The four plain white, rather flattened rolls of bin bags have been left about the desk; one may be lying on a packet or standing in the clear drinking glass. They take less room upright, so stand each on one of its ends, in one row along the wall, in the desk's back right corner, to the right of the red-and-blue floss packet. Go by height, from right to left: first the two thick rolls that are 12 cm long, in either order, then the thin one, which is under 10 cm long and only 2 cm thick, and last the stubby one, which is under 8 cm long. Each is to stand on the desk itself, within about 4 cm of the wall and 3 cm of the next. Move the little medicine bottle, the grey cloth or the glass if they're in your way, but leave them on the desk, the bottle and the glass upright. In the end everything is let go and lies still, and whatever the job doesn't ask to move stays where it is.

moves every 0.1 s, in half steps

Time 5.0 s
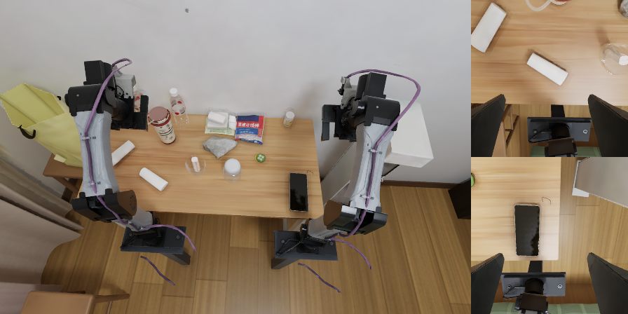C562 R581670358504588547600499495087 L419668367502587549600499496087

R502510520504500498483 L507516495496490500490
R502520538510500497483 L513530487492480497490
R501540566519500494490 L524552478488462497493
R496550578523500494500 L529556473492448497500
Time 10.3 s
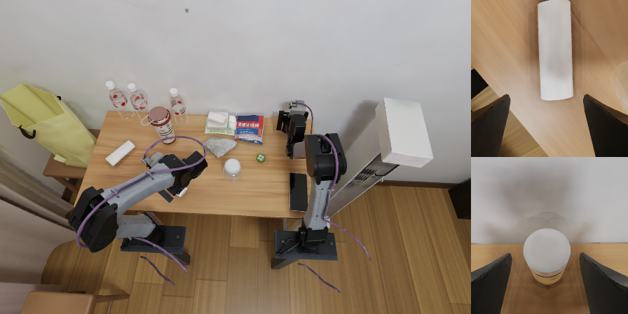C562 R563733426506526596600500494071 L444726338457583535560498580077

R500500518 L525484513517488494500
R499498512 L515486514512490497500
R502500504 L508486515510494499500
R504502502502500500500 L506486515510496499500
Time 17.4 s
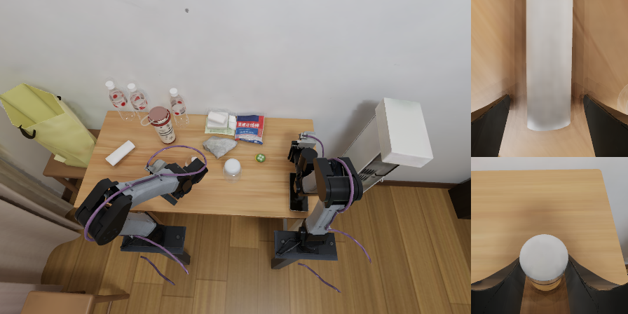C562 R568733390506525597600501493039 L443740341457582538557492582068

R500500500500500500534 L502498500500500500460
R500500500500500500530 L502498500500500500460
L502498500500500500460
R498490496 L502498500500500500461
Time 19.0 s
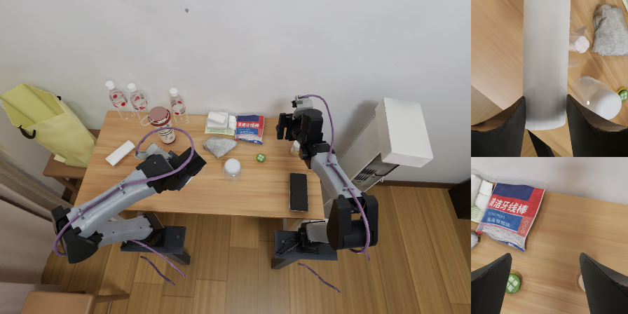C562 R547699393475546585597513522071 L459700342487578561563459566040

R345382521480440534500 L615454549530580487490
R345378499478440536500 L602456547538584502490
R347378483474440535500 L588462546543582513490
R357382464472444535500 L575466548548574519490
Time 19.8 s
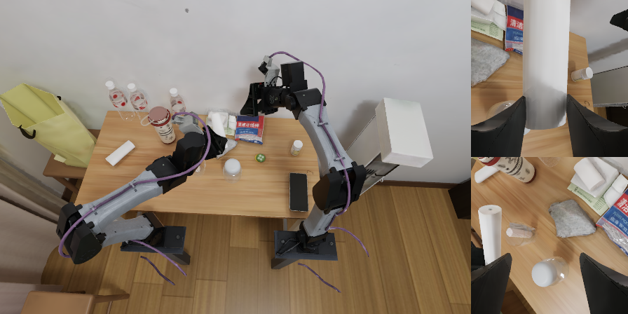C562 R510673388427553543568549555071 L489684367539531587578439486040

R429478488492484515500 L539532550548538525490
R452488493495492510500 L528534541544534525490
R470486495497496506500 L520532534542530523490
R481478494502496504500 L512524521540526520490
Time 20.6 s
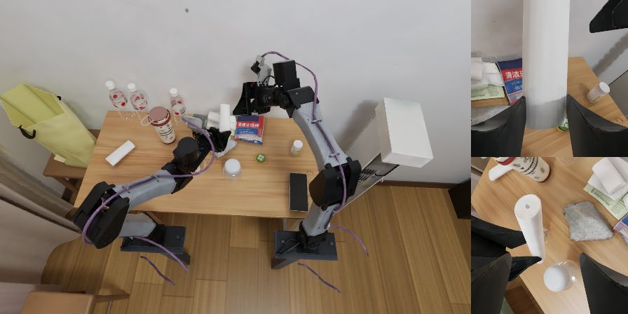C562 R505673388424552538564553555071 L491689379552501586579462452040

R483480494 L509504495509510509490
R483480494 L509500493505510507490
R483480494 L509498495504508502490
R483480494 L509496493504508502490
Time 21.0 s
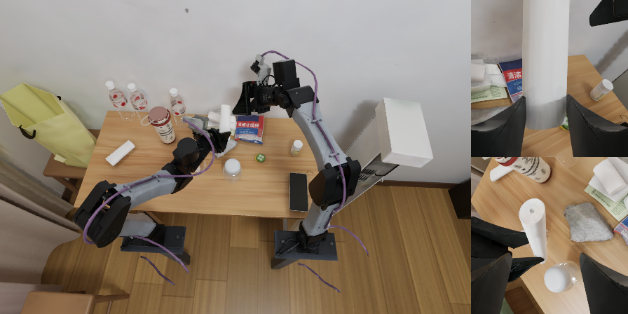C562 R504672388423552538564553556071 L491690378553501585579464451040

R485484492 L509496495502508500490
R487488493 L509496495502508500490
R488490495 L509496495502508500490
R490492495 L509496495502508500490
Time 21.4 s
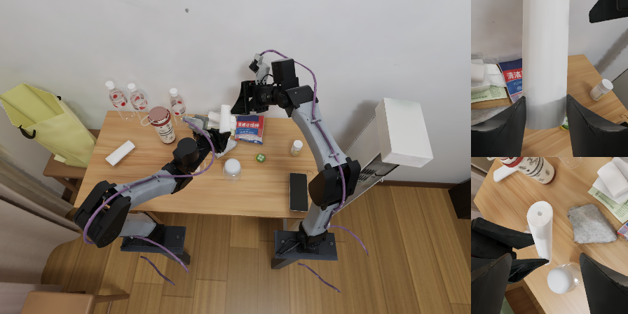C562 R503671387422551538563554556071 L492690378553501585579464450040

R496496498 L507496495502506500490
R498498498 L507496495502506500490
L506496497
L506496497
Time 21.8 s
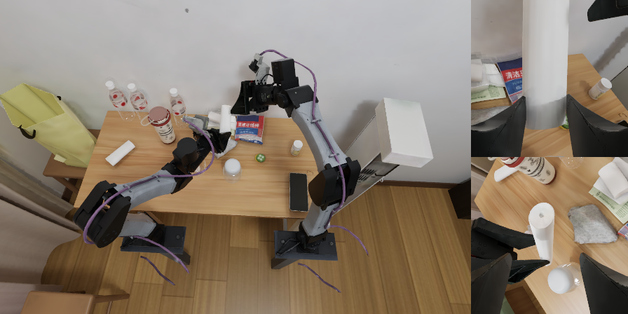C562 R503671387422551538562554557071 L492690378554501584579464450040

L504496496
L504496496
L504496496
L504496496
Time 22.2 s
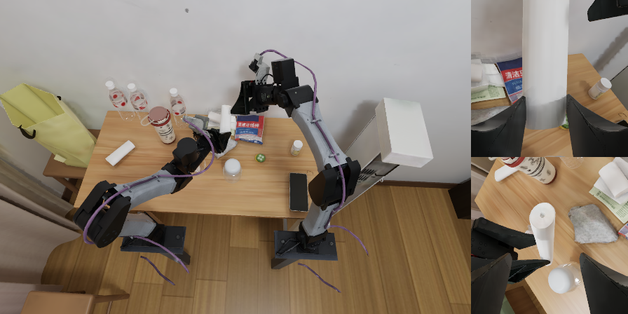C562 R503670387422551537562554557071 L492690378554501584579464449040

L504496496
L504498498
hold
hold
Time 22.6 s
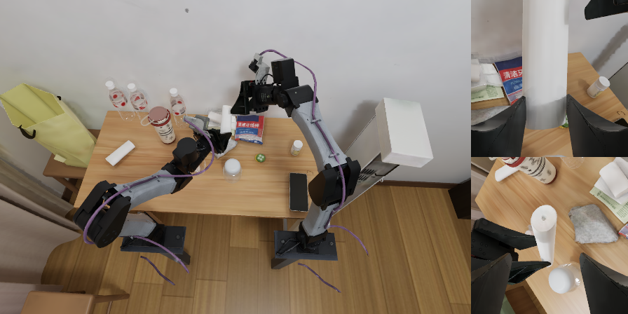C562 R503670387422551537562554557071 L492690378556501583578465448040

hold
hold
hold
hold
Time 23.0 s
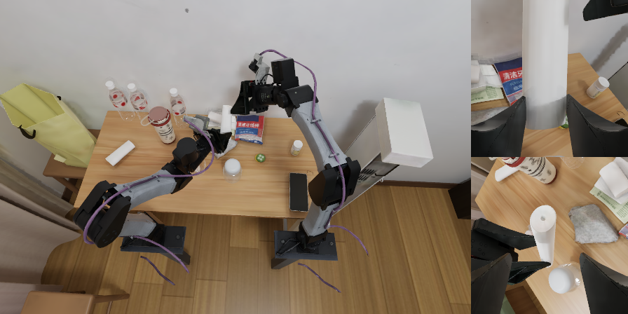C562 R503670387422551537562554557071 L493690378556500583578465448040

hold
R490506501502502500488
R481512504502502500488
R469526509502502500492
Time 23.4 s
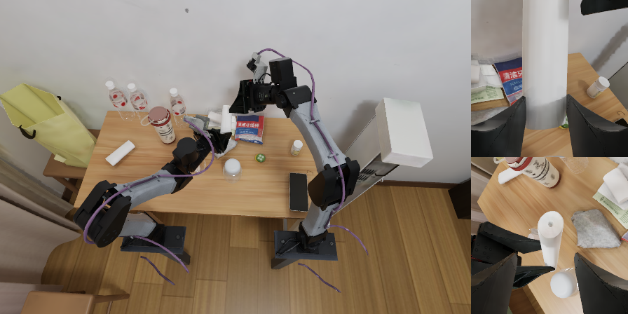C562 R500669387421548538560554559059 L493690378556500583578465448040

R464544514
R464558518494506495500
R468564521491506493500
R478556518493508493500
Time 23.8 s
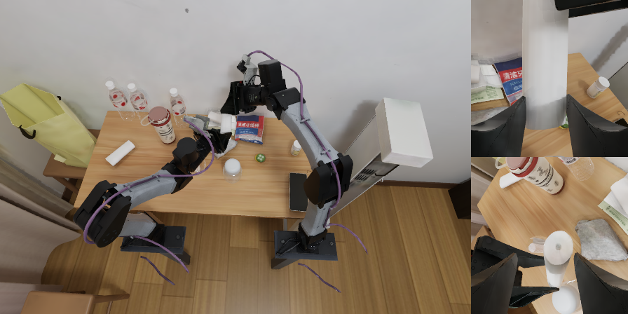C562 R492673389420547537560554560059 L493690378556500583578465448040

R486544517495508493500
R497530512496506496500
R503526508496506496500
R505522509498506496500
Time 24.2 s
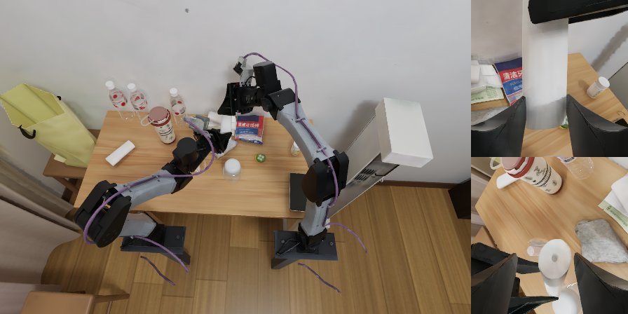C562 R491675390421548537561554558059 L493690378556500583578465448040

R505518507498506496500
R505520507498504496500
R505520507
R506518505
R506518505
R506516505
R506518505
R506518505
R506518505
R506518505
R506518505
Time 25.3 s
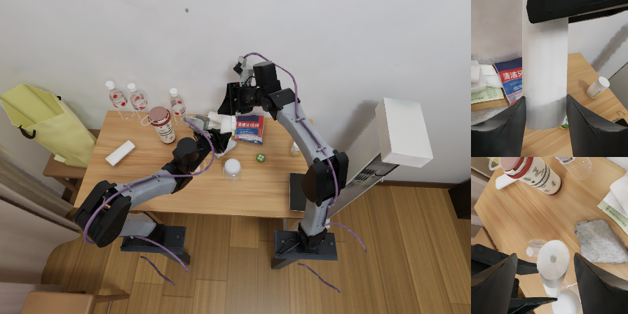C562 R491676391421549538561554558059 L493690378556500583578465448040

R506516505
R504516502
R504512502
R504512500
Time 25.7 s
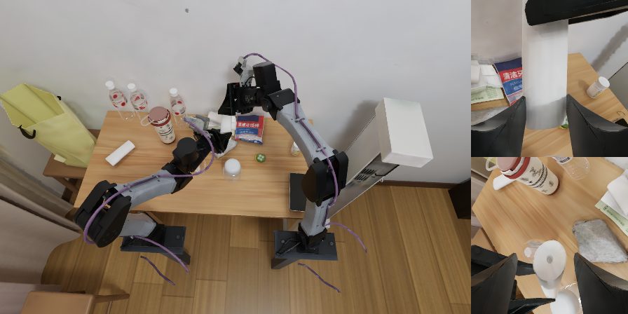C562 R491676391422549538562553557059 L493690378556500583578465448040

R502512500
R502510500
R502508500
R502508500
R502508500
R502508500
R502508500
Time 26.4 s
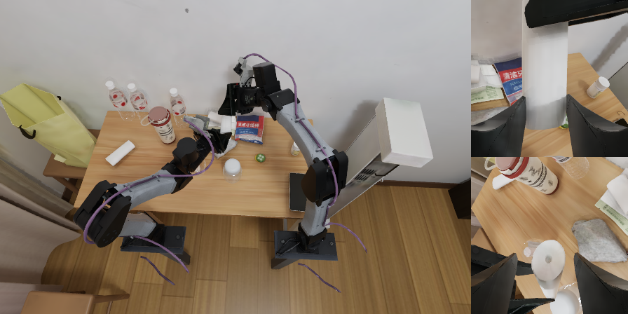C562 R491677391422550538562553557059 L493690378556500583578465448040

R502504500500500500460
R500500500500500500460
R500498500500500500460
R498496498500500500477
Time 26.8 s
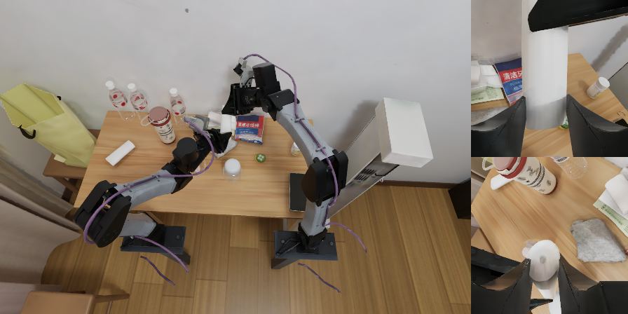C562 R491678391423550539563553557023 L493690378556500583578465448040

R498496498500500502478
R498496498500498502478
R498496498500500502478
R498496498
R498496498
R500496498
R500496498
R500496498
R500496498
R500496496
R500496496
R500496496
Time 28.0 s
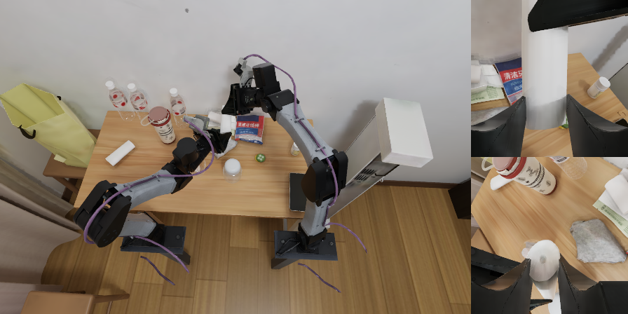C562 R491678391423550539563553557023 L492690378556500583578465448039

R500494496
R500494496
R500494496
R500494496
R500494496
R500494496
R500494496
R500494496
R500494496
R500494496
R500494496
R500494496 L500498498502500500528
R500494496 L500498498502500500528
R500494498 L486496478500500500524
R500492498 L474494459
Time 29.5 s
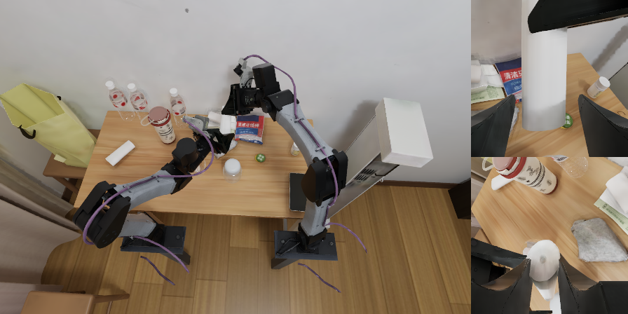C562 R491678391422550539563554556023 L491690377556500583578465448066

R517482512 L437496449499492506500
R531472526 L411498450497486512500
R553476554515508496490 L376502473493474523500
R575486589529516493490 L351498500491462531500
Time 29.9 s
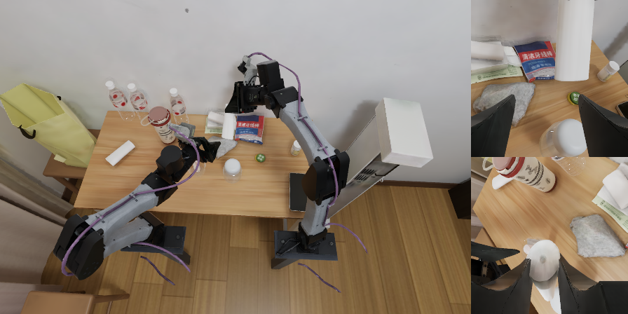C562 R495676393423550540564554555023 L476691368549510586584469456066

R595520605534528486490 L338496513488458535500
R611546611536536480490 L339482517490460535500
R628570596533544475490 L341460515492464533500
R640562585533548473490 L346458510491470531500
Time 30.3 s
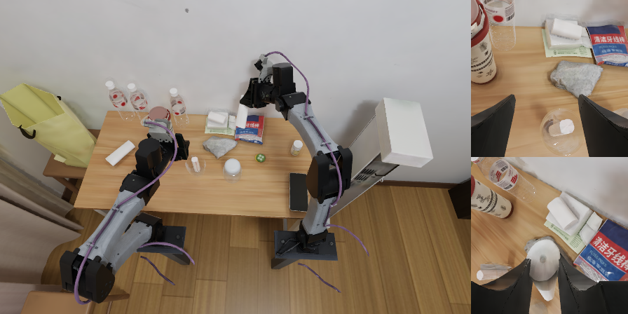C562 R510685410435546560576542550023 L447693370521530593597483483066

R651542571537550472490 L351460500487474529500
R656526561539552470490 L354462492483476524500
R664524544537554470490 L359460481480478520500
R669528534533556469490 L362458473478478516500
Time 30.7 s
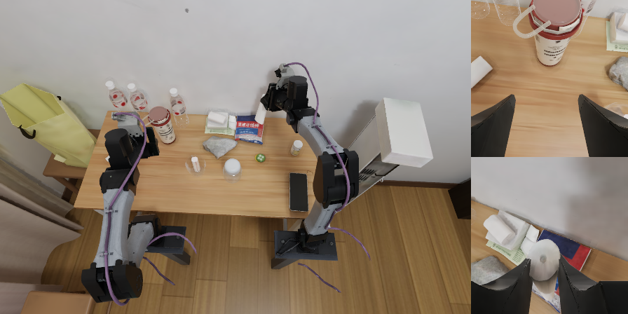C562 R529692418454538580588527538023 L424689367500542591600492503066

R675530517529558469490 L370460470477480512500
R678530505528558469490 L376458471477480508500
R670528494525558471490 L396458477479482506500
R662526489523556472490 L410462480481484504500
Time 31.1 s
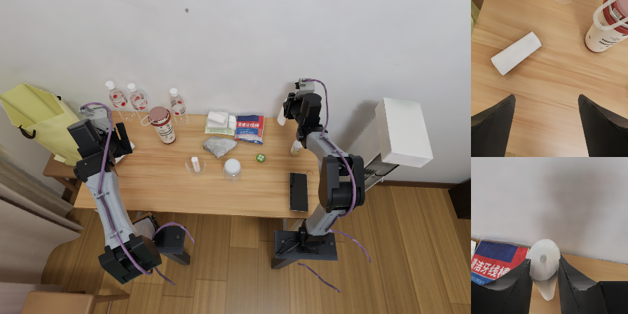C562 R556700419484527595598511513023 L400685361483560578597496523066

R627534502517544476490 L429472484486488502500
R599540515510536481490 L441472486492490503500
R563542527504524484490 L467480492496496504500
R543562529495516489490 L484486496
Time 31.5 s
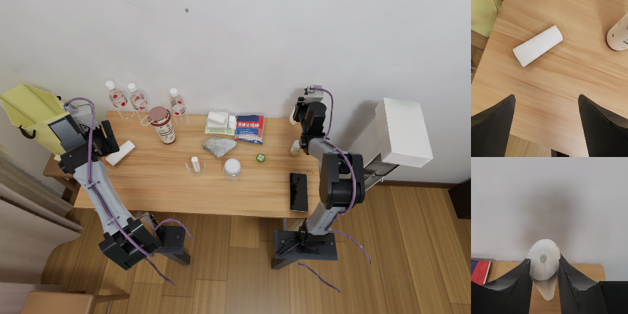C562 R567705421499520598600505500023 L391683359479564574596498529066

R534548520495512491490 L496488500
R531524513497510492490 L496488498
R529504509501508492490 L496488500
R529500509501508492490 L496488500
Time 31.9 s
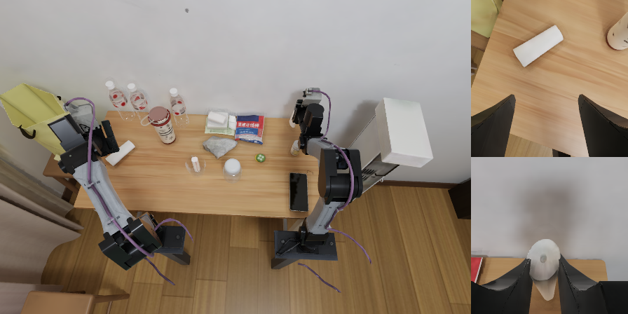C562 R568709422500522598600505498023 L391683359479564574596499529066

R527502509501508492490 L496488500
R525502509501508492490 L496490500
R525502509501508492490 L496490500
R525502509501508492490 L496492500
